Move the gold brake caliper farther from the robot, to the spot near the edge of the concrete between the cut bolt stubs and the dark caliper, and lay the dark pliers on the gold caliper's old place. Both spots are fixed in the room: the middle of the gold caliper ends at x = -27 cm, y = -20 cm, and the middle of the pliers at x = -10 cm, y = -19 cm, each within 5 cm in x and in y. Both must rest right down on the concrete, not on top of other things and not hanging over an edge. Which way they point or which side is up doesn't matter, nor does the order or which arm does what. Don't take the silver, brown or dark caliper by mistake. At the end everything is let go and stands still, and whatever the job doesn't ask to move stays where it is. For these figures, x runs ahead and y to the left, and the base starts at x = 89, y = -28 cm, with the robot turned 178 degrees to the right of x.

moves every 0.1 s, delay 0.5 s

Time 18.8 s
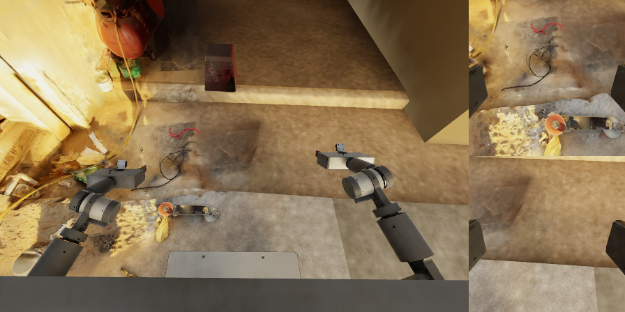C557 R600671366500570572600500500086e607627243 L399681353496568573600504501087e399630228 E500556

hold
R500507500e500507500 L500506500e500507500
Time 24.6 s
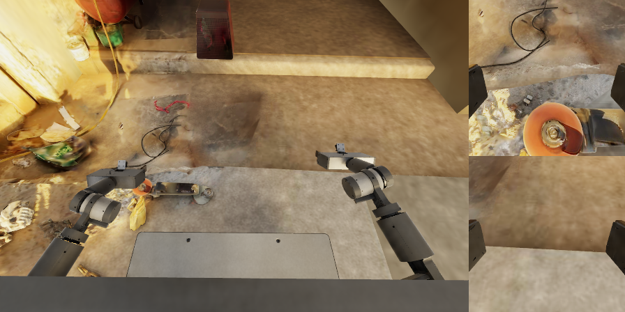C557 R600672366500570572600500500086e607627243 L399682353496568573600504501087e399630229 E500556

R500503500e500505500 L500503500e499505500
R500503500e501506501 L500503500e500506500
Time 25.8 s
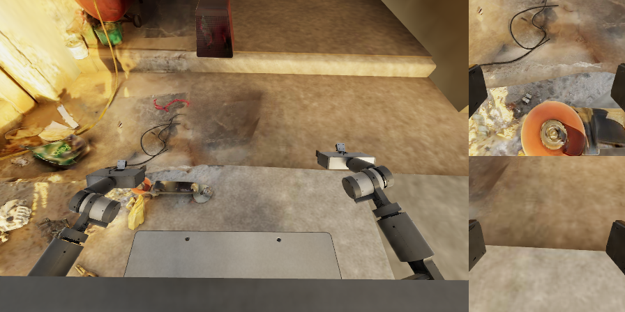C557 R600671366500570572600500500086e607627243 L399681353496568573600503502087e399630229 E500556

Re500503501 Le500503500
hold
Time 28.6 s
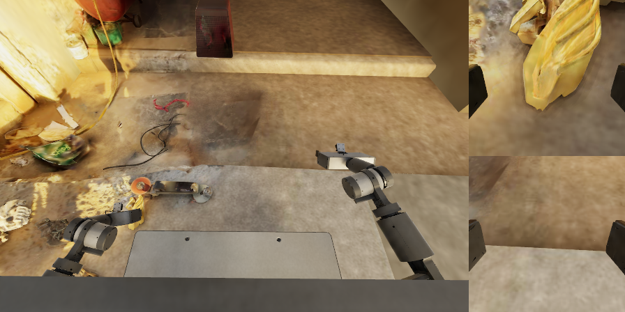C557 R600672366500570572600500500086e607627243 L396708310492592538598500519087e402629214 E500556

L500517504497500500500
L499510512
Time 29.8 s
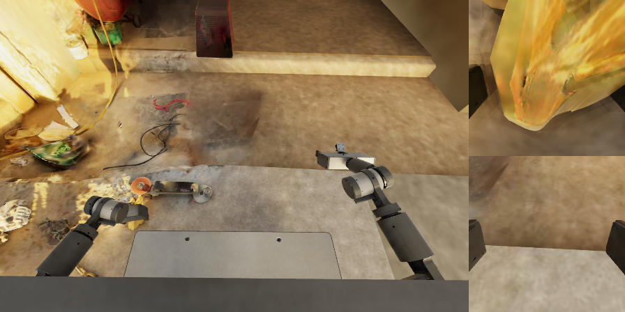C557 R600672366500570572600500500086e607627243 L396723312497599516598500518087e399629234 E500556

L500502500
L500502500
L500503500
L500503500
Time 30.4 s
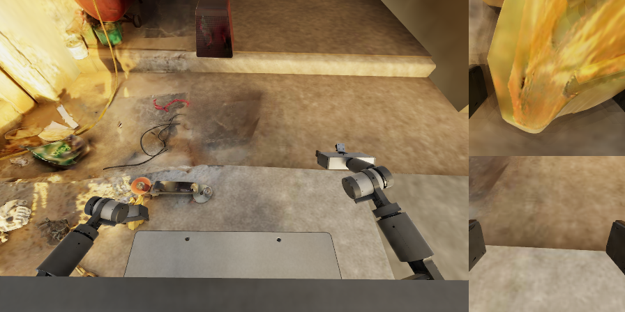C557 R600672366500570572600500500086e607627243 L396724312497599516598500518087e399629235 E500556

L500500499
hold
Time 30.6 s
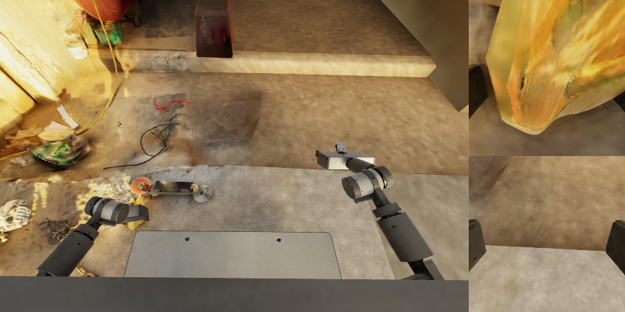C557 R600672366500570572600500500086e607627243 L396725312497599516598500518087e399629235 E500556

L500499500500501500485
L500498500500501500485
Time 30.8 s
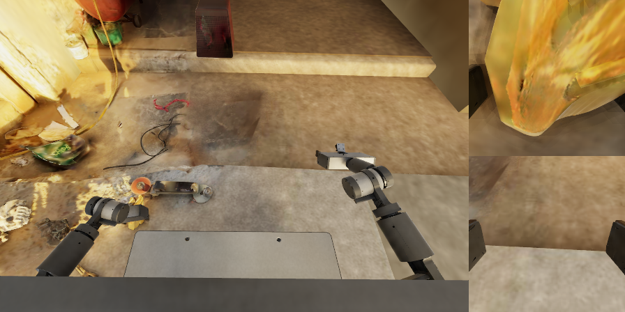C557 R600672366500570572600500500086e607627243 L397725312497599516598500518087e399629235 E500556

L500499500500500500460
L500500500500500500460
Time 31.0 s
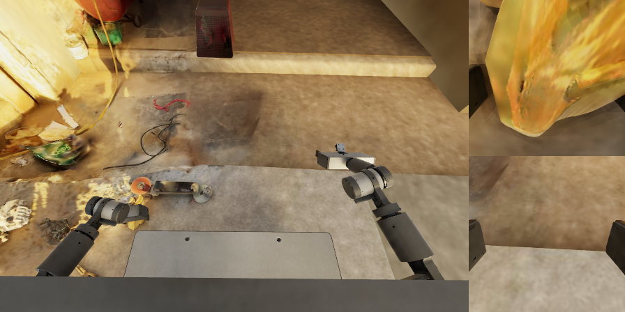C557 R600672366500570572600500500086e607627243 L397725312497599516598500518087e399629235 E500556

L500501500500500500460
L500501500500500500460
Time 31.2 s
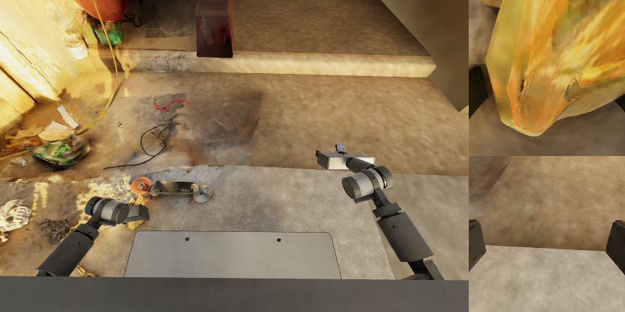C557 R600672366500570572600500500086e607627243 L396724313497599517598500519079e399629235 E500556

hold
L499495498
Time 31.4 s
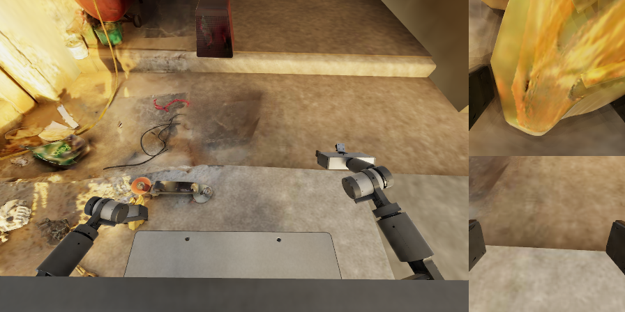C557 R600672366500570572600500500086e607627243 L396724312497599516598500518077e399629234 E500556

L499489497
L494488488
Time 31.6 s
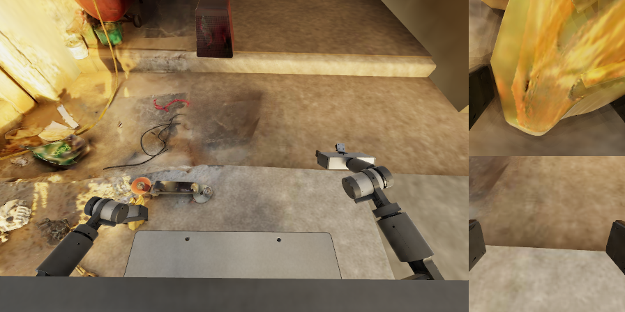C557 R600672366500570572600500500086e607627243 L396724312497599516598500518077e399629234 E500556

L490488479
L479487484
L469486495
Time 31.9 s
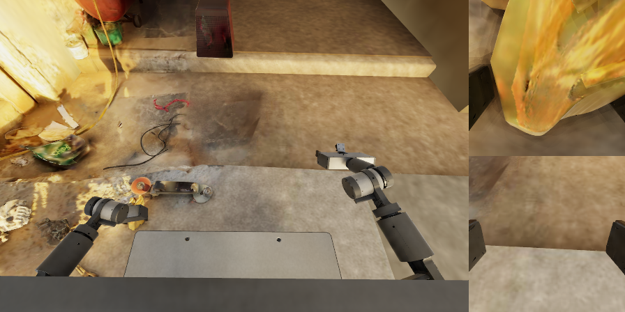C557 R600672366500570572600500500086e607627243 L397724311497599516598500518077e399629234 E500556

L462485508
L460486513
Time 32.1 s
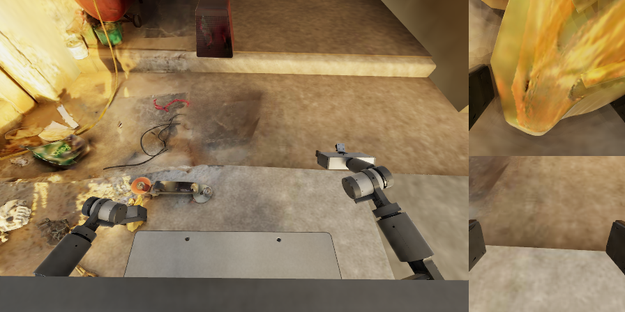C557 R600672366500570572600500500086e607627243 L396720310497599517598500518077e398629231 E500556

L460488520
L460492523
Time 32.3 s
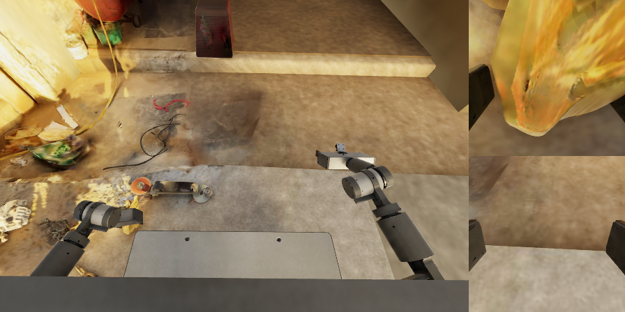C557 R600672366500570572600500500086e607627243 L392718305497599515598500518077e396629227 E500556

L461496529
L461499532
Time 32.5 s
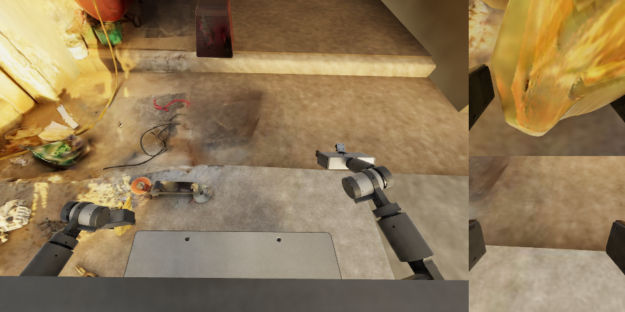C557 R600672366500570572600500500086e607627243 L384715306497599515598500518077e391628228 E500556

L467499532
L471500528
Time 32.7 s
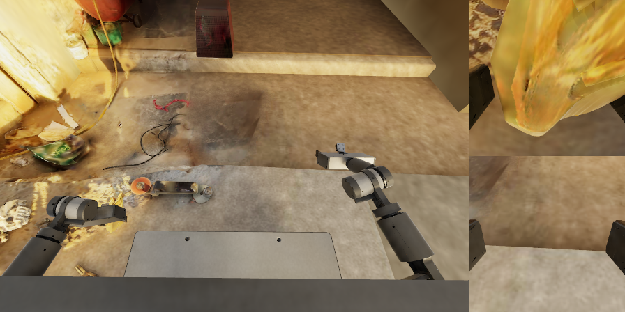C557 R600672366500570572600500500086e607627243 L378713308497599515598500518077e387627230 E500556

L480499521
L487498514
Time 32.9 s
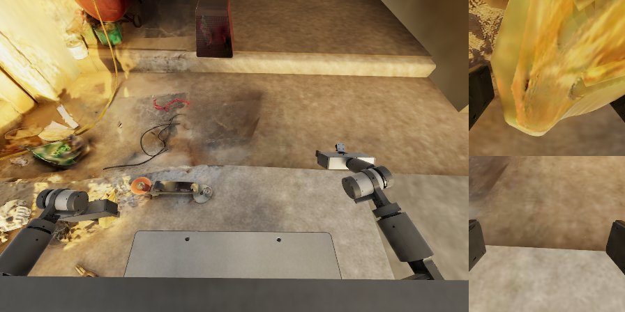C557 R600672366500570572600500500086e607627243 L367712314497599515598500518077e381625238 E500556

L494499507
L498500503
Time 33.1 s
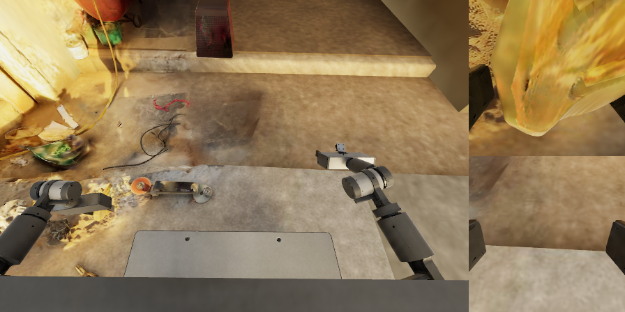C557 R600672366500570572600500500086e607627243 L362712319497599515598500518077e379623243 E500556

hold
hold
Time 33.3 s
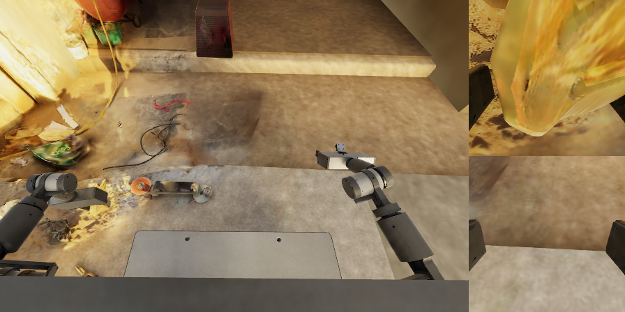C557 R600672366500570572600500500086e607627243 L355712325497599515598500519077e376620250 E500556

hold
hold
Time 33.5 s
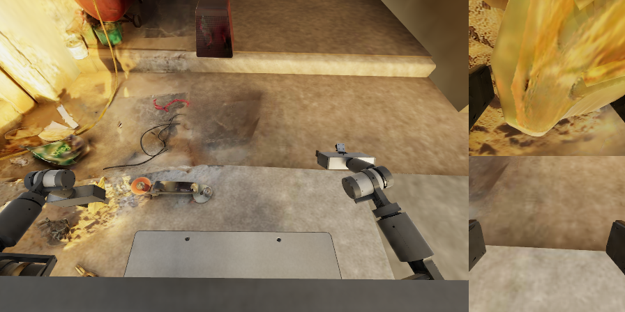C557 R600672366500570572600500500086e607627243 L354712327497599515598500519077e375619252 E500556

L500504501
L500509501
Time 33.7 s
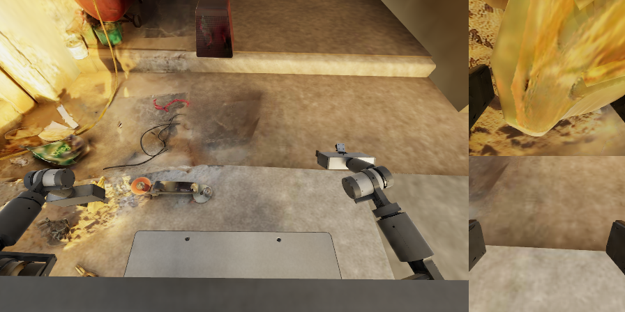C557 R600672366500570572600500500086e607627243 L354712327497599515598500519077e375618252 E500556

L500517501
L500522501
L500519501
L500515501
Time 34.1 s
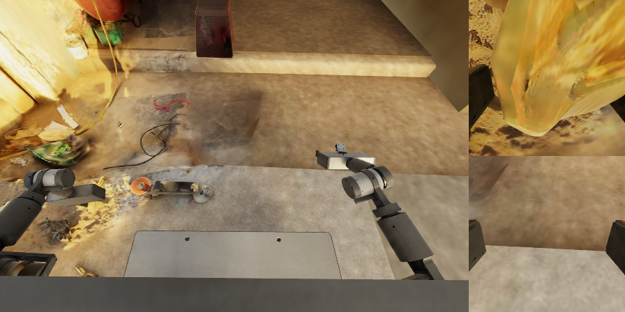C557 R600672366500570572600500500086e607627243 L354713327497599515598500519077e375618252 E500556

L500511501
L500508501
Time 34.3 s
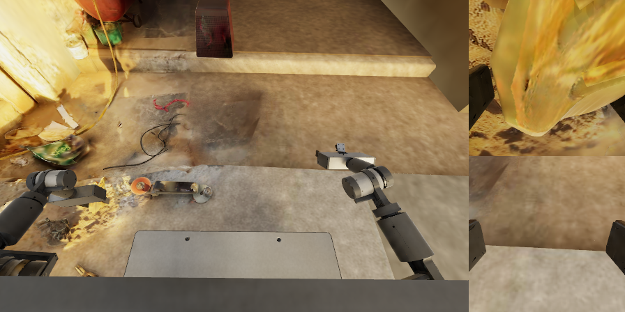C557 R600672366500570572600500500086e607627243 L354716327497599516598500519077e376618254 E500556

L500504501500500500514
L500500501500500500510
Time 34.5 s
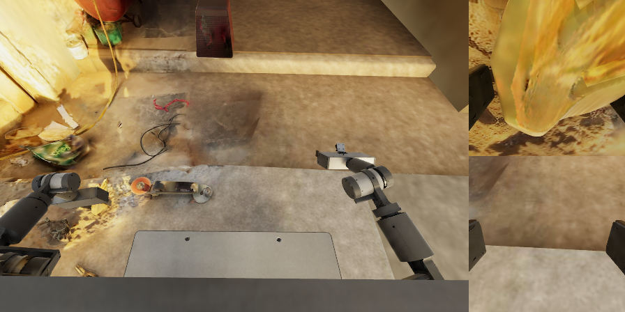C557 R600672366500570572600500500086e607627243 L354721327497599515598500519077e377618256 E500556

L500500500500500500507
hold
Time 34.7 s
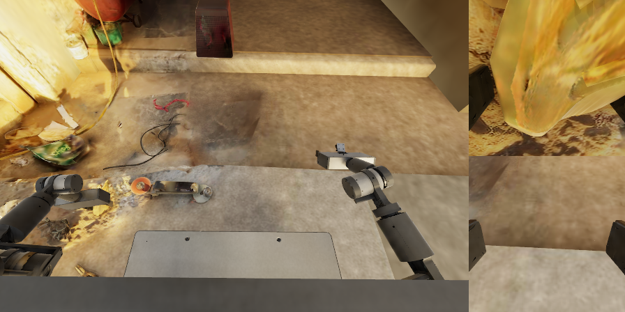C557 R600672366500570572600500500086e607627243 L354723327497599515598500519077e377617257 E500556

hold
hold
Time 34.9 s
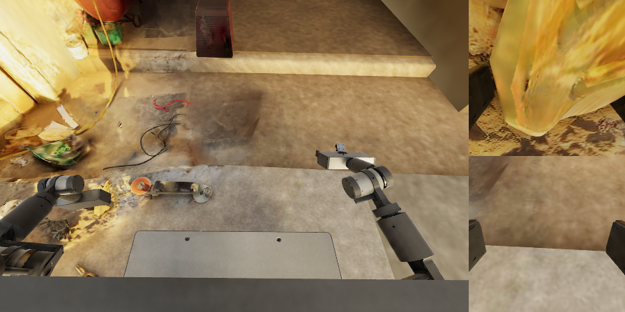C557 R600672366500570572600500500086e607627243 L354724327497599516598500518078e377617258 E500556

hold
hold
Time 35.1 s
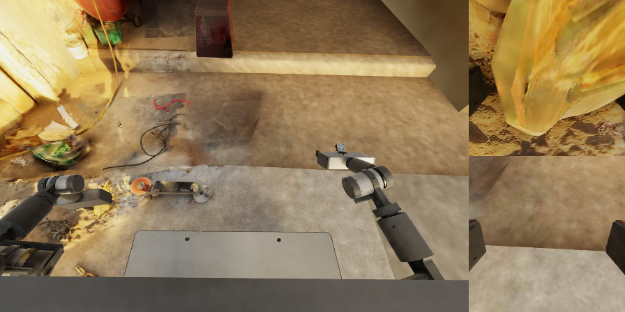C557 R600672366500570572600500500086e607627243 L354724328497599516598500518088e377617258 E500556

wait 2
L501495496
L502490492
L503482483499498500500
L504475477499497500500
L505471465498493499500
L507468457498489499500
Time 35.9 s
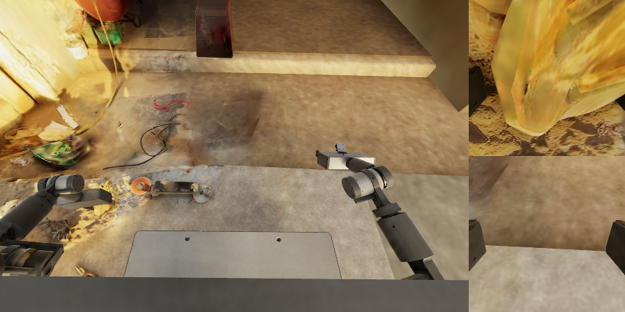C557 R600672366500570572600500500086e607627243 L354722328497599517598500518088e377618257 E500556

L510479447497482498492
L512491439495476497492
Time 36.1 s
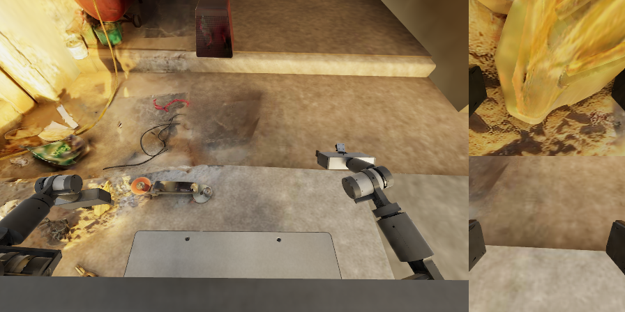C557 R600672366500570572600500500086e607627243 L355718325497599517598500519088e377619251 E500556

L512498436495475497491
L511500439496477497493
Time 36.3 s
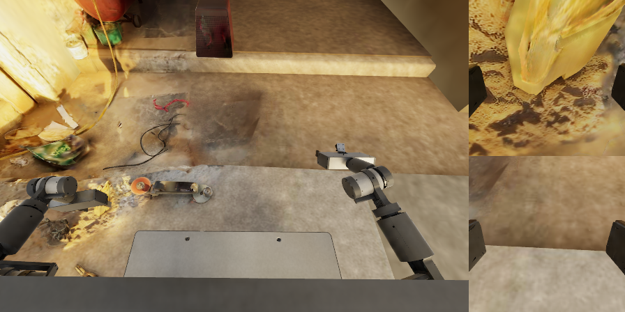C557 R600672366500570572600500500086e607627243 L356712319497599515597500524088e377622243 E500556

L512502438496478497491
L512501439496477497492
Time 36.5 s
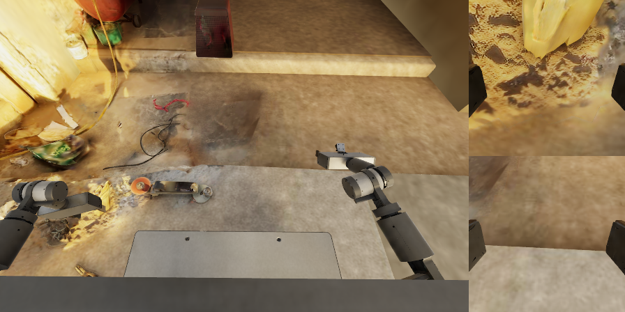C557 R600672366500570572600500500086e607627243 L358706309496599514593499536084e379624233 E500556

L511501447496480497492
L509501455496484498494
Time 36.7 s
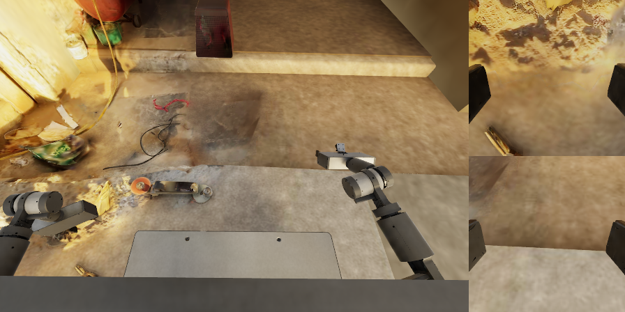C557 R600672366500570572600500500086e607627243 L360705295496599509584498554079e385626224 E500556

L506500469498489499495
L504500480499493499500e517499492
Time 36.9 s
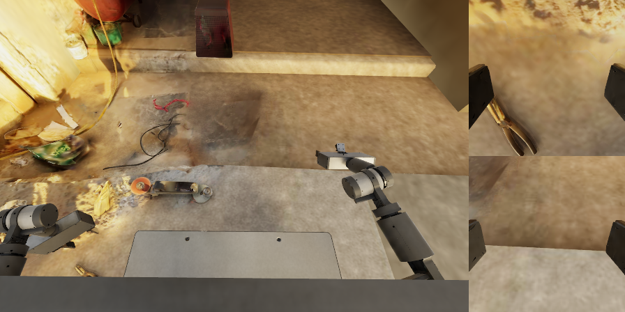C557 R600672366500570572600500500086e607627243 L363706282497600506574498567074e391626216 E500556

L502501491499497499500e510501499
L501501498
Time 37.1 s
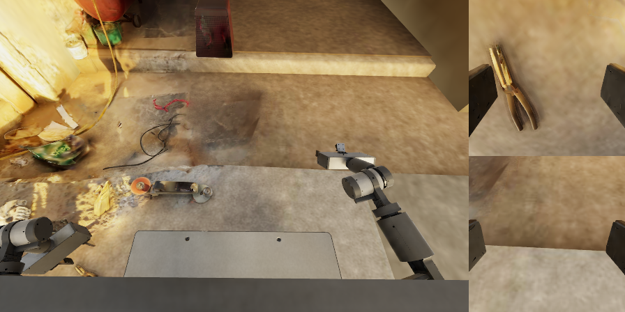C557 R600672366500570572600500500086e607627243 L365706270499600503563499578070e396626209 E500556

hold
hold
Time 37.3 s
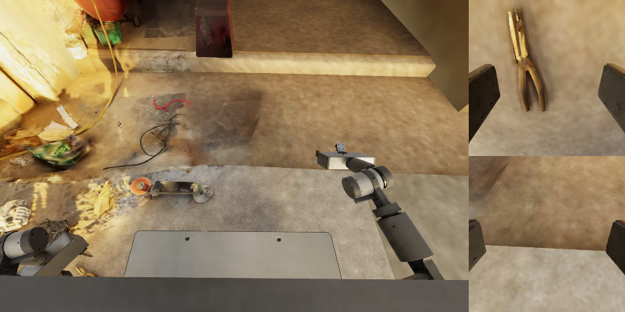C557 R600672366500570572600500500086e607627243 L366706263499600501556500583068e400625205 E500556

hold
L501505499500499501500
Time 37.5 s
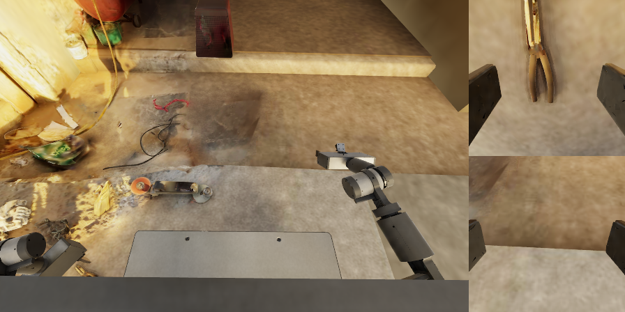C557 R600672366500570572600500500086e607627243 L367706260500600500553500585067e402625204 E500556

L502509497500497501500
L503518493501495500500
